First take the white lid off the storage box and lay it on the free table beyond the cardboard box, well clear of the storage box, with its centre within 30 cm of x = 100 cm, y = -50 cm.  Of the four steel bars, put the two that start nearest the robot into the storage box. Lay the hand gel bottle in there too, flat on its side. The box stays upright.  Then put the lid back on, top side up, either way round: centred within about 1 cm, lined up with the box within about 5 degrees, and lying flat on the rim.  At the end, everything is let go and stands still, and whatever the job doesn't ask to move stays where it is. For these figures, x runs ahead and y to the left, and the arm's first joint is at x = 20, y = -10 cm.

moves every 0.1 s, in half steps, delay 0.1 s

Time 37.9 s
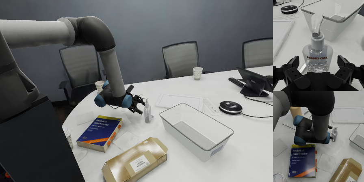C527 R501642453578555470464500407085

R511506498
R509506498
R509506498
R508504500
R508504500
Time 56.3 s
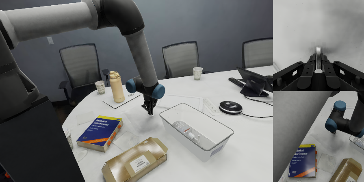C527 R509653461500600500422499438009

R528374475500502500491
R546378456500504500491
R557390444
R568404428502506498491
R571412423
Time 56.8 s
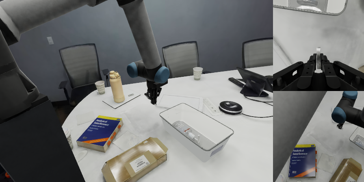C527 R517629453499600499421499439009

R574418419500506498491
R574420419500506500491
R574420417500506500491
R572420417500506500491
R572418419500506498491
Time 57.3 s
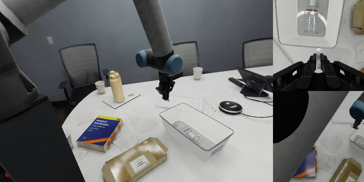C527 R533612434499600500418499443009

R572418419500506498491
R572420417500506500491
R572420417
R572420417500506500491
R572418417
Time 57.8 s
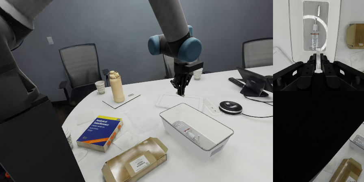C527 R549595416499600499415499447009

R570420419500506498491
R570422421500506500491
R561432433
R552442445
R528464471
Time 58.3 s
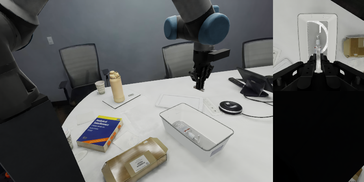C527 R564580398499600499413499450009

R515480489
R504490501
R504490501
R504492501
R504492501
R504492501
R502492500
R502492502
R502494502
R502494500
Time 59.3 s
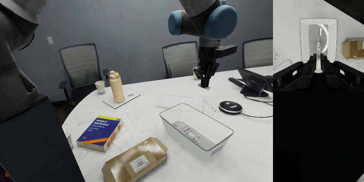C527 R567577396499600500413499450009

R502494500
R502496500
R500496502
R500496502
R500496502
R500496502
R500496502
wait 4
R506510499
R519542498
R538592494
R550642488
R553684482
R544712476
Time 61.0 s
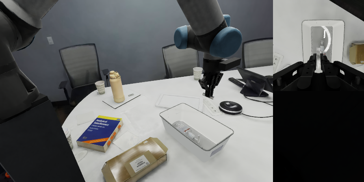C527 R573594395500600500413500450009

R528732471
R511734468
R493724466
R482696468
R475656472
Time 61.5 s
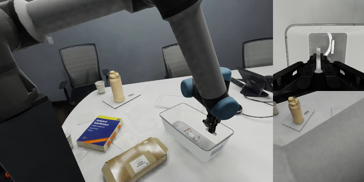C527 R578642389500600500413500450009

R479602481
R486550489
R493518494
R496508497
R496508497
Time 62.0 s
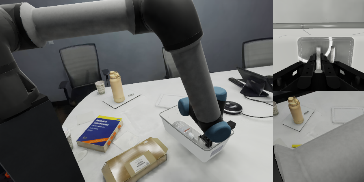C527 R576658386500600500413500450009

R496508497
R495508497
R495508497
R496506497
R498504498
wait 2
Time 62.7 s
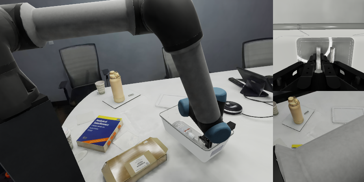C527 R575659386500600500413499450009

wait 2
R500500500500502500517
R500500500500502500517
R500500500500502500517
R500498500500500500507
R500484500
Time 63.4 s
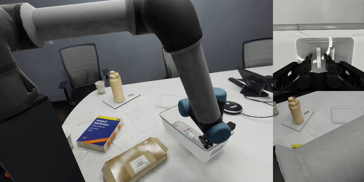C527 R575659386500600500413499451026

R500470500
R500438500
R502414500
R504386501
R506374501
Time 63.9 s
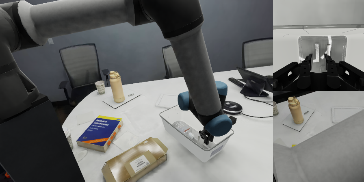C527 R574648386499600500413499451026

R502370519500494498511
R498374538500490498511
R491394572500480498509
R487410593500474498500
R484424607500470500500
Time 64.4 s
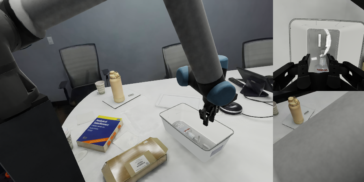C527 R573624393500600500417499444037

R481424609500470500500
R481424609500470500500
R483424609500470498500
R485424609502470498500
R485422609502470498500
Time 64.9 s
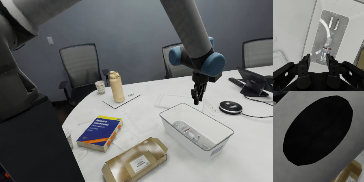C527 R569609417499600499432499426037

R485422611500470498500
R485422611500470498500
R485424609500470498500
R484424607502470498500
R487434591500476498500
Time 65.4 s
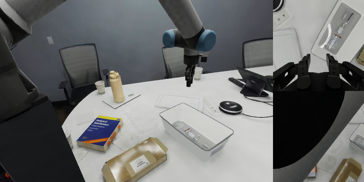C527 R564594440499600499451499413037

R490444576500480498500
R497464542500490498500
R500476520
R501486504
R501488504
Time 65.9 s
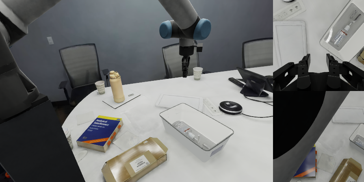C527 R563587452499600499461499408037

R501490504
R501490504
R501490504
R501492504
R500496502
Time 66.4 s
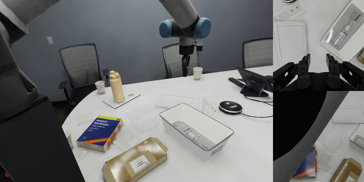C527 R563586452500600500461500408037

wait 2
R503506507
R510532520
R520570539
R523612556
R519644567
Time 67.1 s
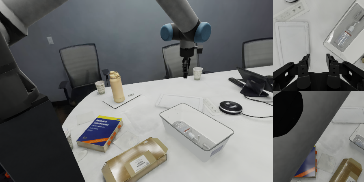C527 R565592456500600500461500408037

R510670571
R496686569
R481694561
R465690550
R455676538
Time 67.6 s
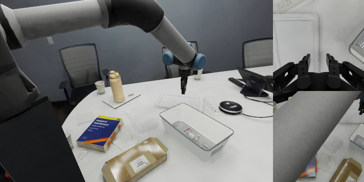C527 R567629472501600500461500408037

R452650525
R456618513500502502500
R466578505
R480542498
R490518498
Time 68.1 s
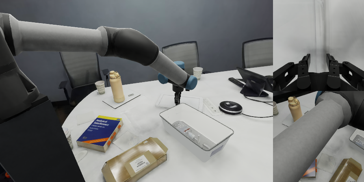C527 R559655477500600500460501408037

R495510497
R495510497
R493510494
R493510494
R493510494
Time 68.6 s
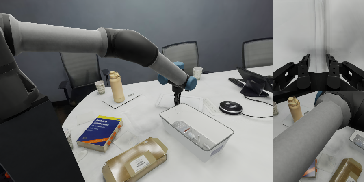C527 R559655477500600500460500408037

R496506497
R496506497
R496506497
R496506497
R496506497
R498506498
R498506498
R498504498
R498504498
hold
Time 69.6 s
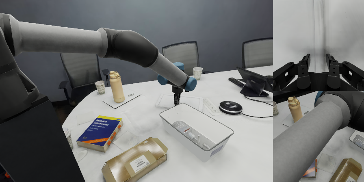C527 R558656477500600500460500408037

hold
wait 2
R498504500
R498504500
R498506500
R500506498
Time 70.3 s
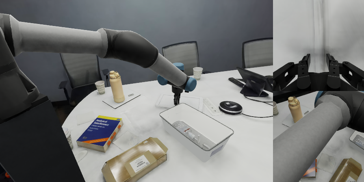C527 R558657477500600500460500408037

R500508498
R500508500
R498508500
R498508500
R498506498
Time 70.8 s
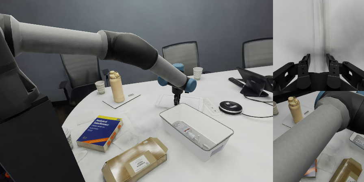C527 R558658477500600500460500408037

R498508500
R498508500
R498508500
R498506500
R498506500
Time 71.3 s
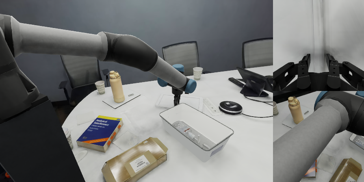C527 R558659477500600500460500408037

R498508500
R498508498
R500508500
R500500500
hold
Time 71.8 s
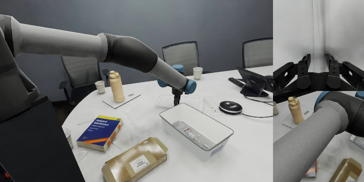C527 R559660477500600500460500408037

hold
hold
hold
hold
R500500500500500500463
R500500500500500500463
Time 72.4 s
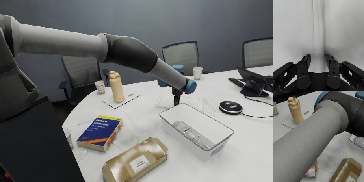C527 R558660477500600500460500408036

R500500500500500500465
R500500500500500500473
R500500500500500500473
R498500498500500500474
R498498498500500500475
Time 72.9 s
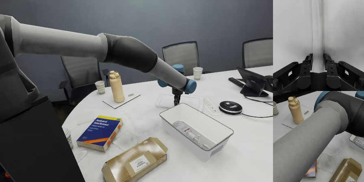C527 R559660477500600501460501408025

R498494498500500500476
R500490500500500500476
R500484500
R502472500
R504462503
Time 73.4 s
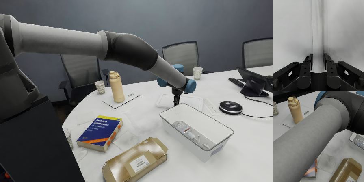C527 R558659476500600500460500408024

R505436503
R507418504
R504392493500504500490
R505380485500508498490
R500378461500518500490
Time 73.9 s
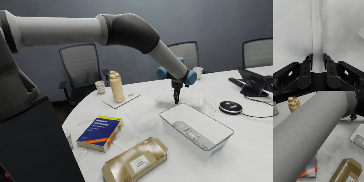C527 R557644475499600500459499409024

R498384449500524498490
R493400427500532500490
R492408419500534498490
R490420410500536500490
R490424410498536500490
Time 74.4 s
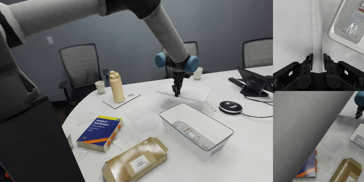C527 R554623460499600499441499419023

R493438425498532500490
R497446438500526498490
R501466467500514498490
R503480486
R505490503
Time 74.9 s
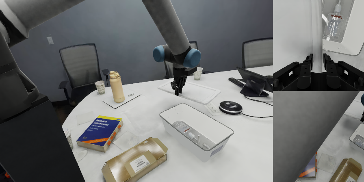C527 R552613446498600499426498433023

R504492503
R504494503
R504494503
R504494503
R504494503
R504494503
R502494500
R502494500
R502494500
R504494503
R504494503
R504496503
R502496500
R502496500
hold
R502496500
R502496500
R502498500
hold
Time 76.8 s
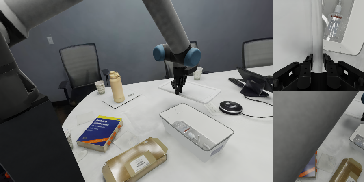C527 R553612446498600499426498433023

hold
R503508476500502500490
R501528415500510500490
R493552335500520500490
R475562278500528500490
R457554266500528502490
R444538298500526502490
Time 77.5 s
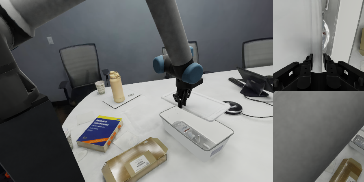C527 R550621417498600499418498442023

R454520366500518502490
R476506438500508500490
R495500485
hold
hold
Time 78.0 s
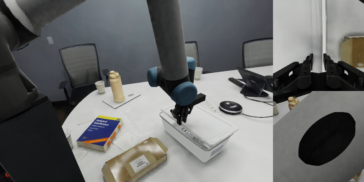C527 R543624395497600499413497450023

hold
R498502500
R496502499
R495504497
R493504496
R495506497
R493506496
R493506496
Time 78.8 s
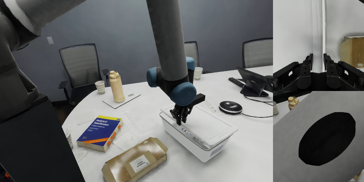C527 R543625395498600499413497450024

R493508496
R493508496
R491508496
R491508496
R491510496
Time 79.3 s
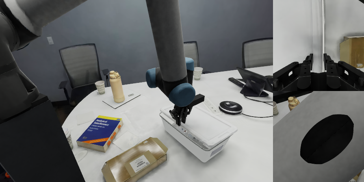C527 R542625394498600499413498450024

R491510496
R491510494
R491510494
R491510494
R489510496
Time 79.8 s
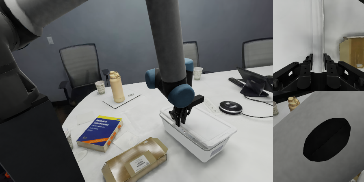C527 R541626394498600499413498450024

R489510496
R489510496
R489512496
R489512494
R489512494
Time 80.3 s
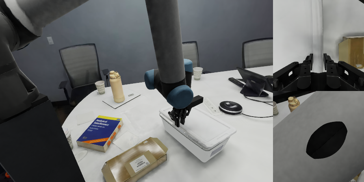C527 R540626394498600499413498450024

R489510494
R489510496
R489510496
R489510496
R489510496
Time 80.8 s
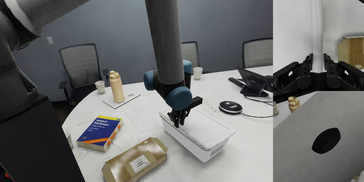C527 R540627393498600499413498450024

R491512496
R493512496
R493514496
R495512497
R496512497
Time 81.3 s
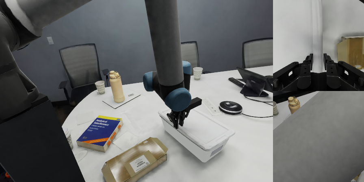C527 R539628393498600499413498450024

R496512497
R496514497
R495514497
R495514497
R495512497
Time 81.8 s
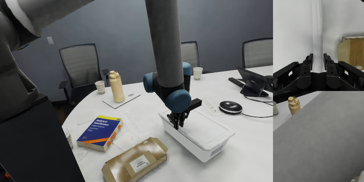C527 R539629393498600499413498450024

R495514497
R494512499
R494510499
R495508497
R495508497
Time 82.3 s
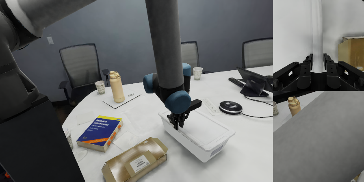C527 R539630393498600499413498450024

R495508497
R494508499
R494508499
R494506499
R496502499
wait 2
R498500500500502500521
R498500500500502500521
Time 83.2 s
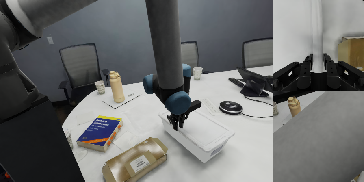C527 R539631393497600499413497450024

R498500500500500500521
R498500500500500500514
R498486500
R498470500
R500436500500500500540
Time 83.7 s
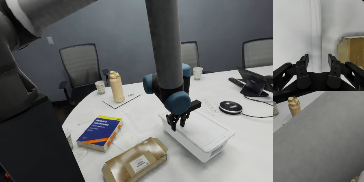C527 R538630392497600499413497451045

R502410500500500500540
R504382501500500500539
R504370501500500498527
R504366501500500498515
R504368501
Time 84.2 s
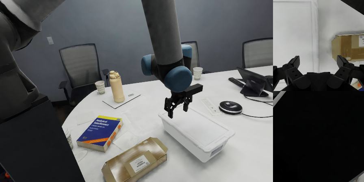C527 R538608392497600499413496451084

R504388501
R504406501
R504448501
R504474501
R502494500
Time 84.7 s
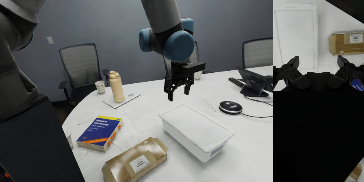C527 R538589392497600499413497451085

R502496500
R502496500
R502496500
R502496500
R502496500
R502496500
R502496500
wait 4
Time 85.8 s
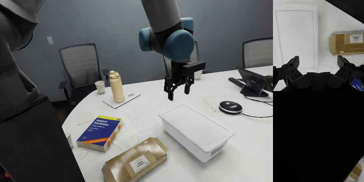C527 R538588392497600499413497451085

hold
hold
hold
hold
hold
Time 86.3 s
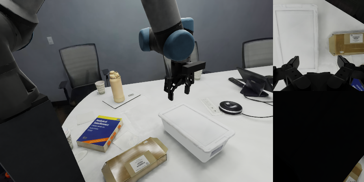C527 R538588392497600499413497451085

hold
hold
hold
hold
hold
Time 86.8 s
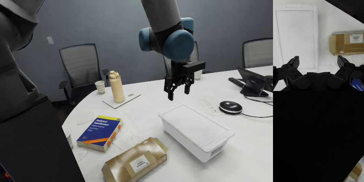C527 R538588392497600499413497451085

done
